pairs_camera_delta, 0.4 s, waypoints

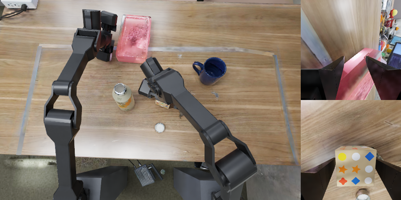R 57 -7 752, 8 13 99, 92 38 -13, 75. L -157 -277 822, 23 -43 87, 24 -85 -48, 43. Camera 753, 0 -28 -96

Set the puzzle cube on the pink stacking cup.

R: rotation rx=+0.0 ry=+0.0 rz=+0.1 grip=-23 | L: position x=+0 y=+0 z=+0 grip=-1
